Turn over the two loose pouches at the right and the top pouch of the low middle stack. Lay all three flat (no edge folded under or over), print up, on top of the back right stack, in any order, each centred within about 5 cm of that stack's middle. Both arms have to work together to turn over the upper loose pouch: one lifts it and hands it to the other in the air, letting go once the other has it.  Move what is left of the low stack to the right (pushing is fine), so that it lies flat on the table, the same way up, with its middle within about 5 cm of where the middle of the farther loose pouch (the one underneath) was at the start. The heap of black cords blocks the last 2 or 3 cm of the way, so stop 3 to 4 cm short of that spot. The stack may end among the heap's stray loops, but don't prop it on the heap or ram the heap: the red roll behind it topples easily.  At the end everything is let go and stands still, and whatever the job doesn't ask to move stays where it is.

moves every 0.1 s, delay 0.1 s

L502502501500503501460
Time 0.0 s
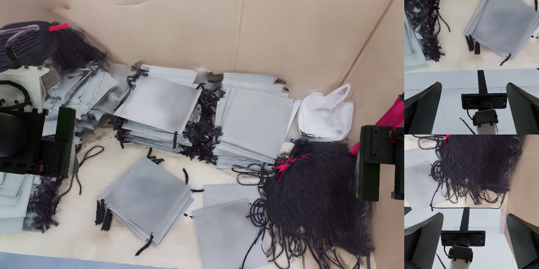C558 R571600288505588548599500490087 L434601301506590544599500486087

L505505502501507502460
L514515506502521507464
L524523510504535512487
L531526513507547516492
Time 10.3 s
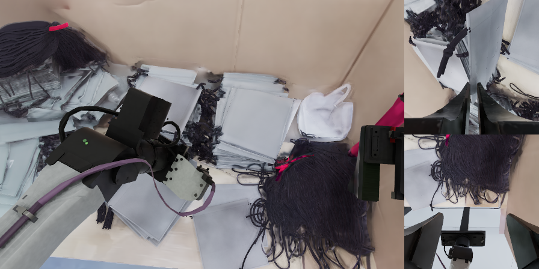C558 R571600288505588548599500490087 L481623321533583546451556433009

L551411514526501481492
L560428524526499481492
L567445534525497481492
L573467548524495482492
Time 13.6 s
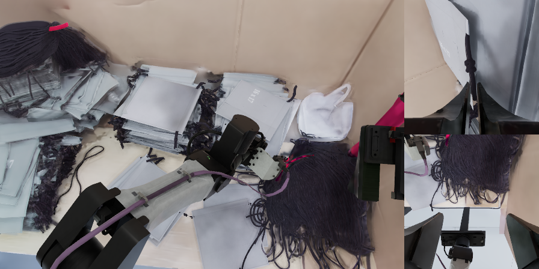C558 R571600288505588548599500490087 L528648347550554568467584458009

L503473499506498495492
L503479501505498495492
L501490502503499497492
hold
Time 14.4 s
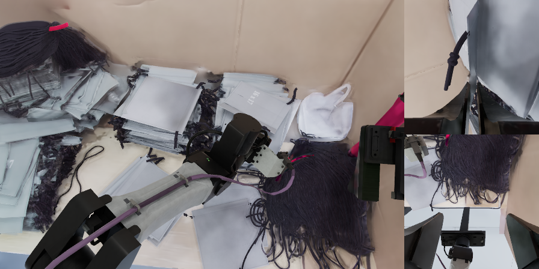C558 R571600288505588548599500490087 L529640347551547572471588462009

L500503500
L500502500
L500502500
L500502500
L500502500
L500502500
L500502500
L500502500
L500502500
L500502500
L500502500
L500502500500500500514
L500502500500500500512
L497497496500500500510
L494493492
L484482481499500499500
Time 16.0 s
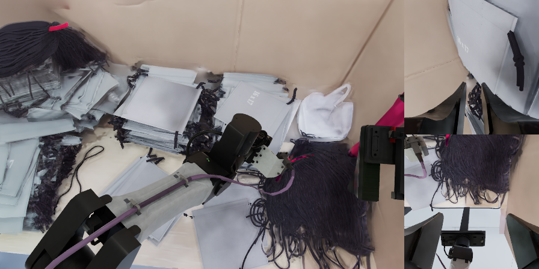C558 R571600288505588548599500490087 L528641347551548571471588462020

L476465473498500497500
L460455467492498487540
L448457465484497479540
R495504501499496499460 L435471463474497472540
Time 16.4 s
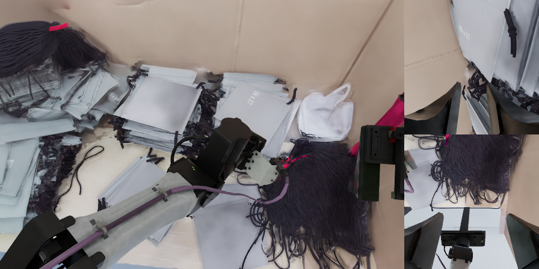C558 R571600288505588548599500490087 L521633338553546571476588460047

R490508502499491497460 L426484465467497468523
R474521504496477492467 L427492461462498465516
R458531507495463488492 L433495454460501463505
R446536508495451484495 L437493449459503461500
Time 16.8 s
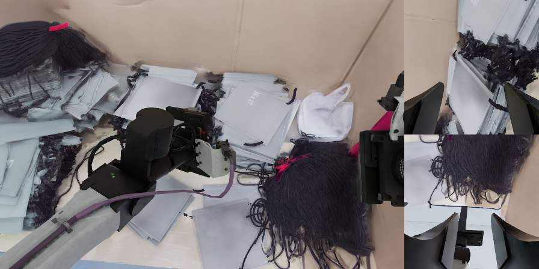C558 R566605288501590544600498502042 L494622331562542567510580440081

R445537510497445481500 L438493445458504459500
R446538512498443480500 L443493445459506460500
R448538514498443480500 L450494444460507460500
R449538515498443480500 L472498450467510468500
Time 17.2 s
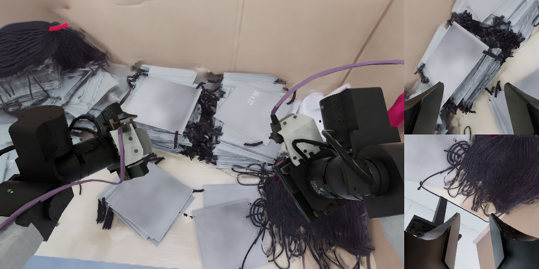C558 R545619289492594534581486557040 L467616322572534561541550424081

R449542517496443480500 L490497457474511474500
R448547517494443480500 L506493468483511482500
R448548516494443480500 L510491478489509488500
R457550516494450483500 L507492485493506492500
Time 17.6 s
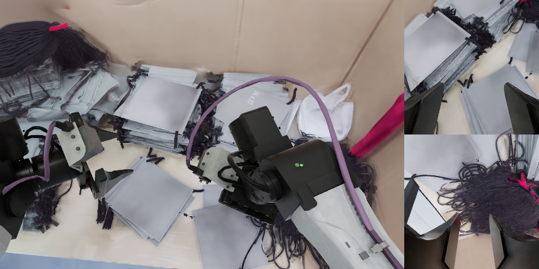C558 R527632293492597523533480593040 L460617314581529551546524414081

R465554517493457485500 L505494489494504494500
R481561520491469489500 L504495491494503495500
R489567523489478492500 L503495491495503495500
R496562519490485495500 L502496493496502496500
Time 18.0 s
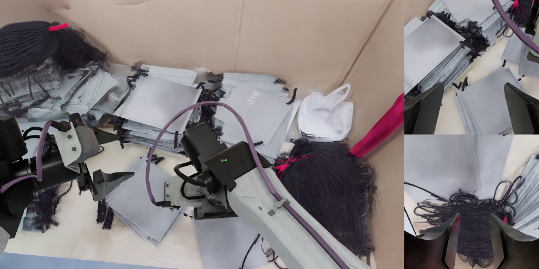C558 R515650299497599513491487599040 L461615312583528548544520413081

R497554514491490497500 L501499495496501497500
R500533508495494499500 L501500497497501499500
R501520503497496500500
R501510499497497500500
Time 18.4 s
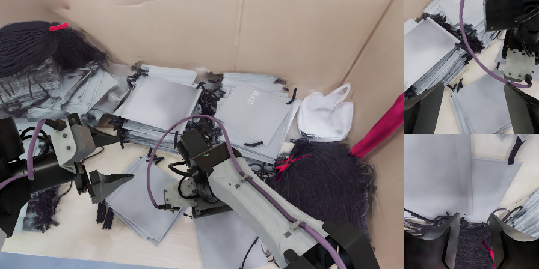C558 R514665304501600507481493598040 L461614310585526546543516411081

R503509495496498500500 L500503501
R504508493495499499500 L499503501
R505509492495499499500 L499503501
R505509491495499499500 L500502501
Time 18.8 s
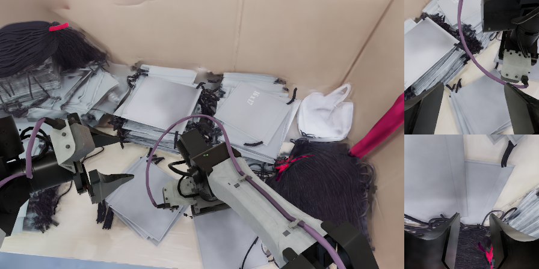C558 R513665306499600509480491598040 L462614310585527546543515411081

R505509491494499499500 L500502501
R504508492495500499500
R503505493496500499500
R502502493497500499500
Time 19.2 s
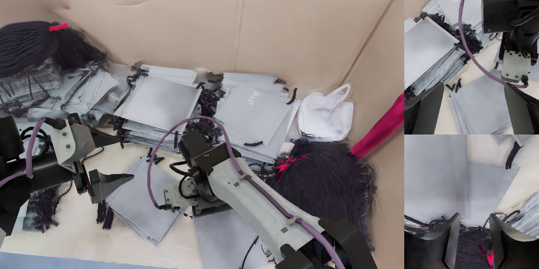C558 R514667305500600507480493598040 L462614310585527546543515411081

R502500494
R502500495
R502500496
R501500497
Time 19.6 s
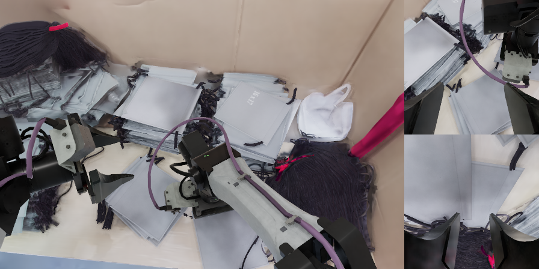C558 R514667304500600505480495598040 L462614310585527546543515411081

R501500498
hold
hold
hold
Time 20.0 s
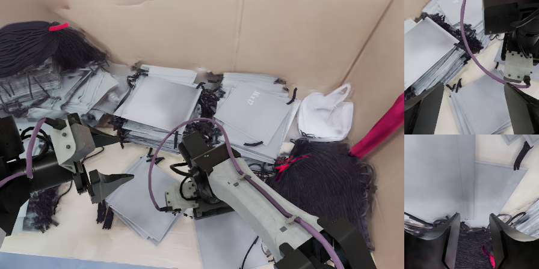C558 R514668303501600504480496598040 L462614310585527546543515411081

hold
hold
hold
hold
hold
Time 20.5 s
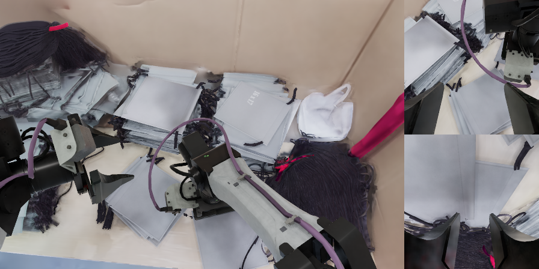C558 R514668303501600504480496598040 L461615310584527546544515411081

R500502501
R500505501501501501500
R501506501
R500507503
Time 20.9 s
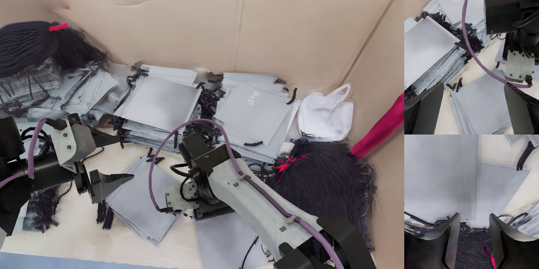C558 R515668302501600503480498598040 L461615311584527546544516411081

R497507507503502502500
R497507509503502502500
R497509509503502502500
R497511508503501502500
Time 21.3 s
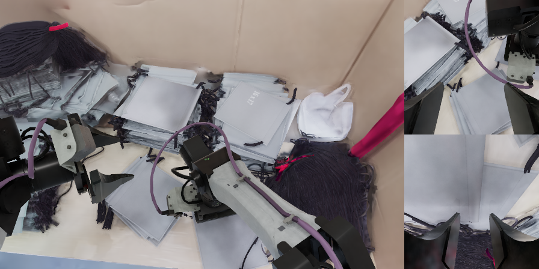C558 R515670302502600502480498598040 L461615311584527546544516411081

R497510508503501502500
R497511508503501502500
R497511509503501502500
R497511508503502502500
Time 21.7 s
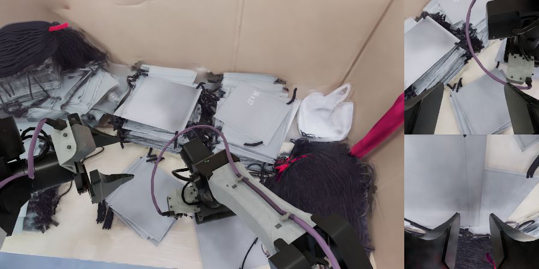C558 R515672302502600502480498598040 L461615311584527546544516411081

R497511508502502501500
R497511508503501502500
R497510508503501502500
R497510508503501502500
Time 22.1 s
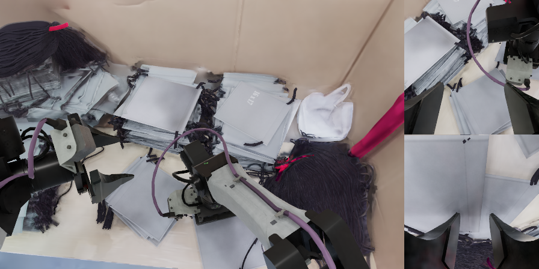C558 R515675302502600502480499598040 L461615311584527546544516411081

R500500500500500500500
hold
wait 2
R500500500500500500460
R500500500500500500460
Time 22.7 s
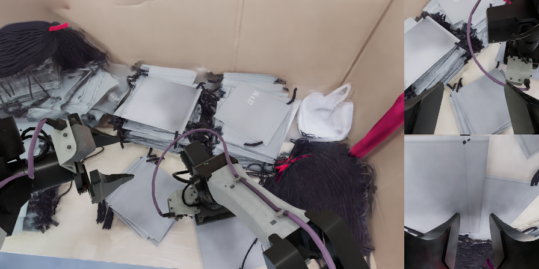C558 R516675301502600501480499598032 L461615311584527546544516411081

R499501503501500501477
R499501503501500501492
R499501503501500501492
R499501503501500501492
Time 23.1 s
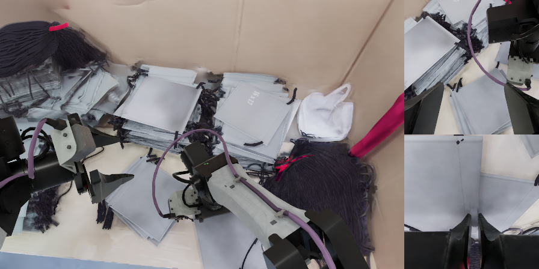C558 R516675301502600501479499598009 L461615311584527546544516411081

R499489500504500501492
R500477496506500502492
R501444488513500503492
R502411482520500504492
R503390493531500506492
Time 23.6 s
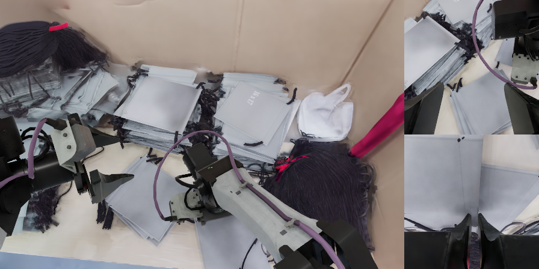C558 R517669299500600506479494598009 L461615311584527546544516411081

R505388503537499506492
R512402525543499507492 L514502504499502497500
R515413545549498507492 L527505508498504493500
R513414563555496509492 L553509516497507486500
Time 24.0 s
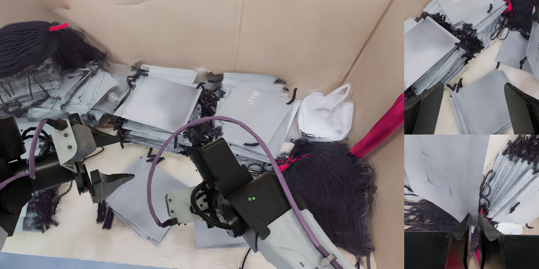C558 R517637300488590541480457588009 L463616311585526545543515411081

R511405576561496511492 L571509524496508481500
R506399573561495512492 L576506529496507480500
R500396564558494513492 L572496533499504480500
R496410543546494511492 L549484529503500484500
